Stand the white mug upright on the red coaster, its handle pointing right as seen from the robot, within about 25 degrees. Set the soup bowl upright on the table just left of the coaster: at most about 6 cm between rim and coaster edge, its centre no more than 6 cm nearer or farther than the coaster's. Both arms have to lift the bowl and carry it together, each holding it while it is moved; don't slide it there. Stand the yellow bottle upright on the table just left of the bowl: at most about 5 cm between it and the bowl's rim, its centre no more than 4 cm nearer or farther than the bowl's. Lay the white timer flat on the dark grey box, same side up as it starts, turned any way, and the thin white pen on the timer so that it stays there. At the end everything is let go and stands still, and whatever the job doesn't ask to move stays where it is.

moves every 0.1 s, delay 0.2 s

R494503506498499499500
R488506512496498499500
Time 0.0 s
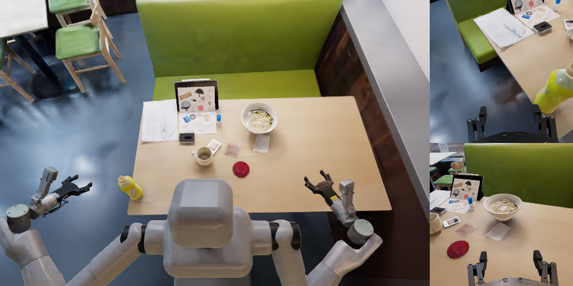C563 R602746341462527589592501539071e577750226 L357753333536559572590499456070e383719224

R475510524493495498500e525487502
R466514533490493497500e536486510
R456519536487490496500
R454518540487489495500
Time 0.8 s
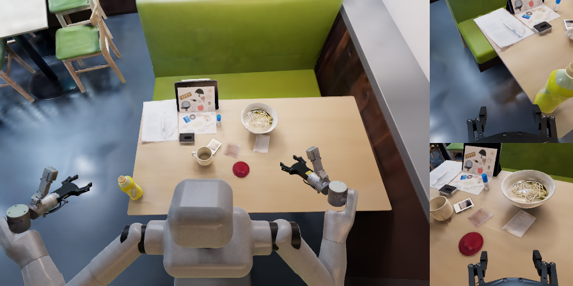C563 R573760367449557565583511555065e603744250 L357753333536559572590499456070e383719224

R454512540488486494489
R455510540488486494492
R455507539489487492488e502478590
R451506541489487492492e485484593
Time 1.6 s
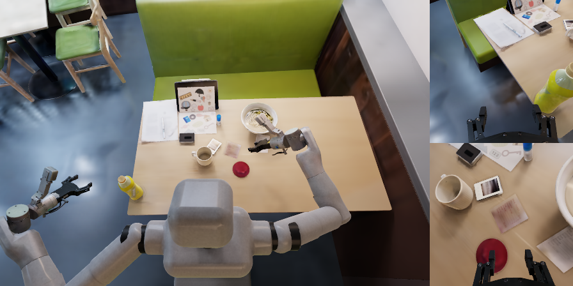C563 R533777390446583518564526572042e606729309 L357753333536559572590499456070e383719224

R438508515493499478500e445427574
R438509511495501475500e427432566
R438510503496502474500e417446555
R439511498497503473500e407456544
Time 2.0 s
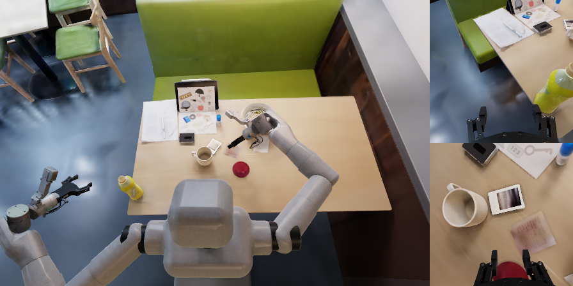C563 R513781393461592507568524570038e591714331 L357753333536559572590499456070e383719224

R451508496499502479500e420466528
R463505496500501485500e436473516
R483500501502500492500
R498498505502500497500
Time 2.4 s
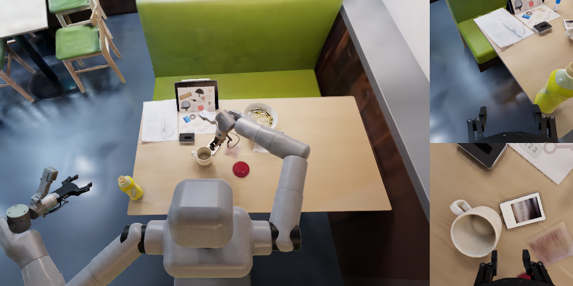C563 R493786391488599503574508566038e567701344 L357753333536559572590499456070e383719224

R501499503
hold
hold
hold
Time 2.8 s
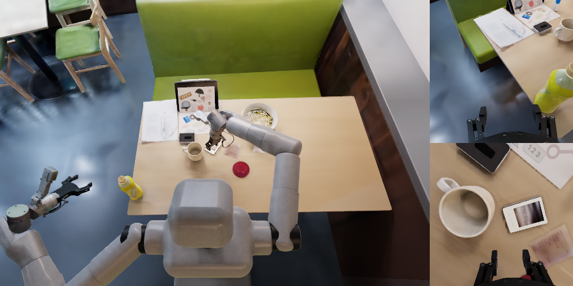C563 R493785392489599504575506566038e561698345 L357753333536559572590499456070e383719224

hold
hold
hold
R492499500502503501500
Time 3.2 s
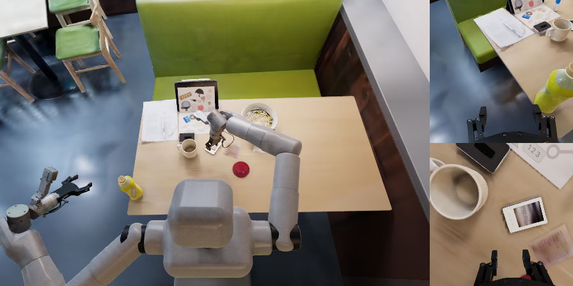C563 R493785392489599504575506566038e561698345 L357753333536559572590499456070e383719224

R483499501504506503500
R470500501510512505500
R461500502514518507500
R468499497512522507500
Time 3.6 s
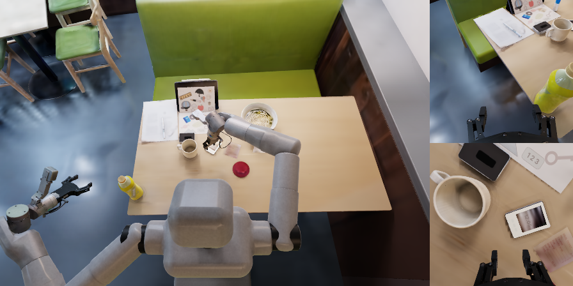C563 R487785394485598514582504557038e560700345 L357753333536559572590499456070e383719224

R475500495510526508500
R480507491501521507500e492533499
R483505492497513502500
R488502496497507501500
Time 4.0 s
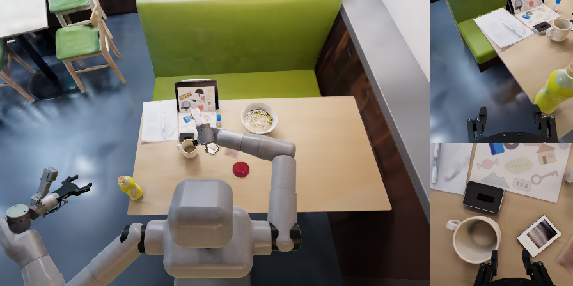C563 R477784395486593534596504528038e559708345 L357753333536559572590499456070e383719224

R494502497e496509499
hold
hold
hold
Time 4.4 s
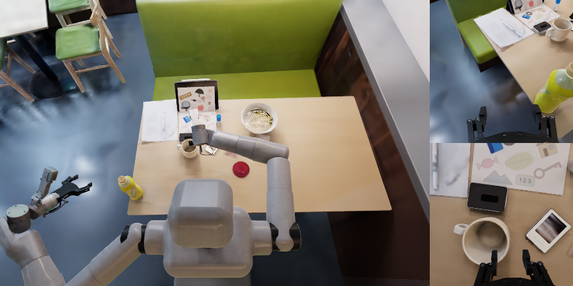C563 R473784394487594532597506522038e555713345 L357753333536559572590499456070e383719224

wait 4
R500506501
R499512503
R498520504
R498525504e493526495
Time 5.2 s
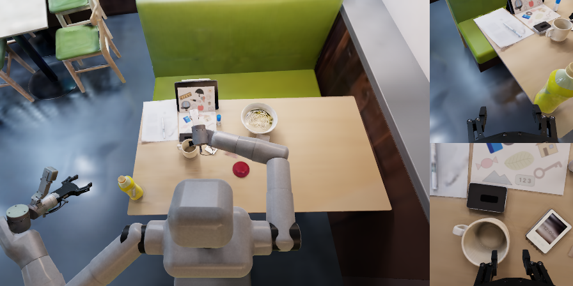C563 R473787395487594533597506522038e554716344 L357753333536559572590499456070e383719224

R498524503e494528494
R497522499
R497516501
R498511503
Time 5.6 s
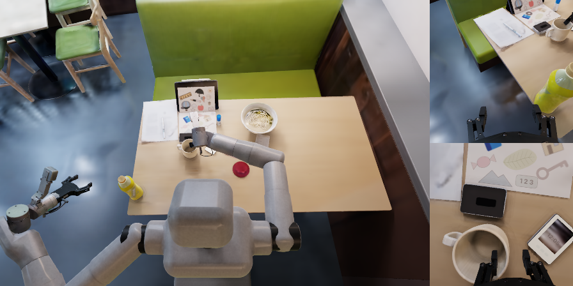C563 R473795397488594532597505522038e552722343 L357753333536559572590499456070e383719224

R499507501500501500462e497511497
R500503499500501500462e499510497
R498502497499500501476
R499501499499499500495
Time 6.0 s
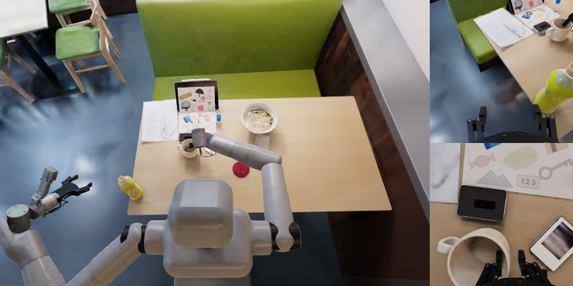C563 R472798398488594533598505521007e551725342 L357753333536559572590499456070e383719224

R500500499500500500495
R499500500500500500495
hold
hold
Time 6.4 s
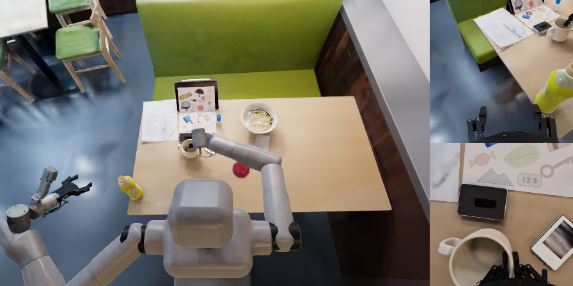C563 R472798397488594532598506521007e551725342 L357753333536559572590499456070e383719224

hold
hold
R501492500
R502483500
R506473498501491500495
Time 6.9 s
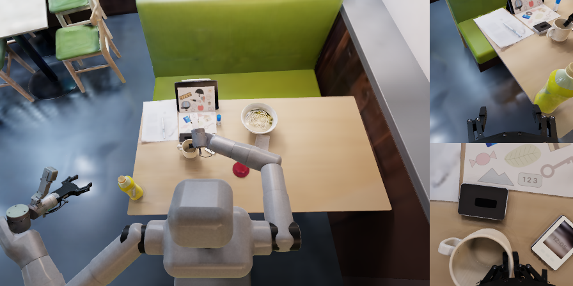C563 R472797397488594531598505521007e553724342 L357753333536559572590499456070e383719224

R510467495501483501495
R516478493501477501495
R518490491502472501495e534497497
R520497488501470500495e532499495
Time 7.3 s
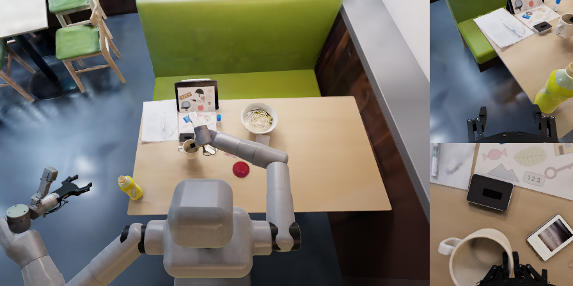C563 R475788394480594528590506543007e560721342 L357753333536559572590499456070e383719224

R519499485500470500495
R518498484500471500495
R516498483500471500495
R515499482500471500495e517463502
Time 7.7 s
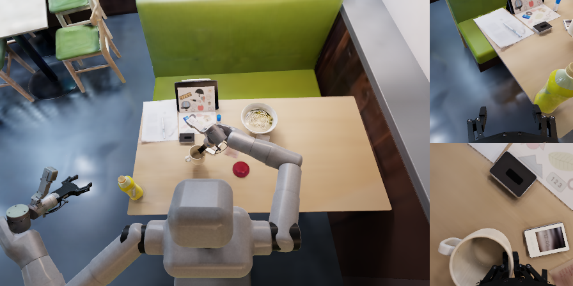C563 R482788386469594515557506582007e571717341 L357753333536559572590499456070e383719224

R516498482500468499495e512448504
R520494485502465499495e507448503
R521493487502464499495e504457501
R520495489502466498495
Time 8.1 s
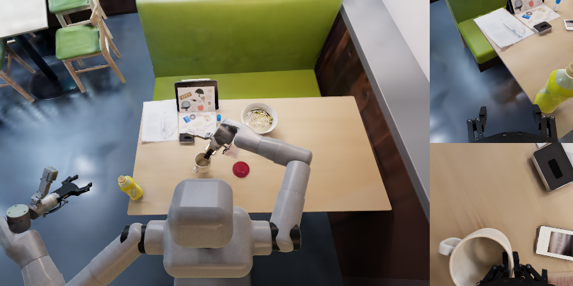C563 R485789379464593501523507597007e575708341 L357753333536559572590499456070e383719224

R516496491502469499495
R513496492502470500495
R513497492501470499495
R514497493501470499495
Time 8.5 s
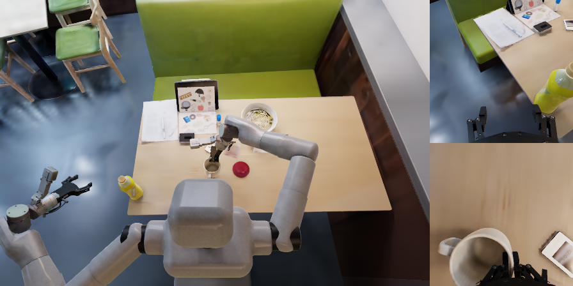C563 R492788372468594485473506596007e575697341 L357753333536559572590499456070e383719224

R513498493501470500495e494499502
R514498495501470500494e494501502
R514499494500470501495
R516500495500470500495
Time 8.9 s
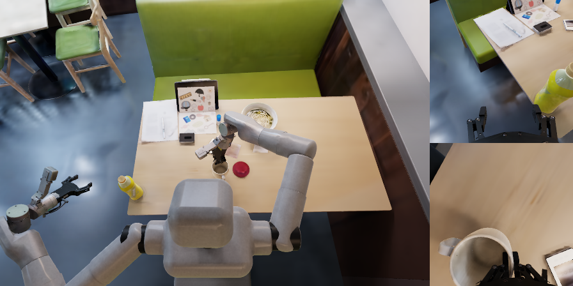C563 R499787368478594473433506574007e572695342 L357753333536559572590499456070e383719224

R518500497500470500495
R518499498500470500495
R519500499500470500495e487490502
R520500499500470500495e487487501
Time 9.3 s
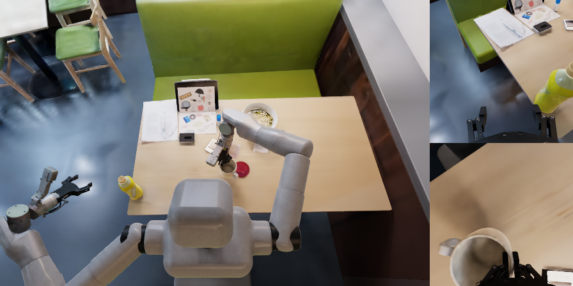C563 R508787366494594465405505531007e568694343 L357753333536559572590499456070e383719224

R522498501501470499495
R524497500501470500495
R525498499500470500495
R522505499500474500495e500494499
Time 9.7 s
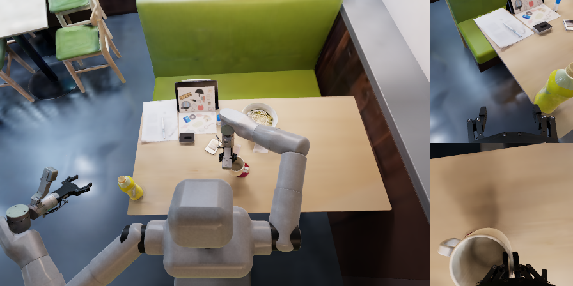C563 R518787365510594466401506486007e566692343 L357753333536559572590499456070e383719224

R519511499500478500495e500497499
R511517498500488500495
R502523498500497501495
R499520497
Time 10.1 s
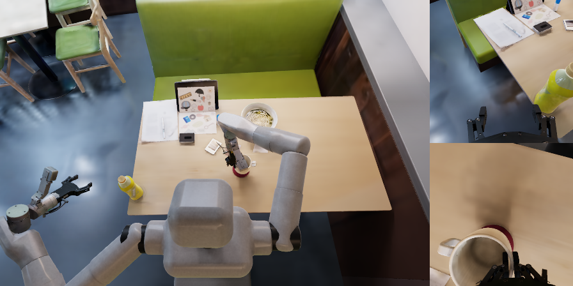C563 R524793365519594471408506462007e566693343 L357753333536559572590499456070e383719224

R499513498e490499502
R498505500e490493501
R501500502
hold
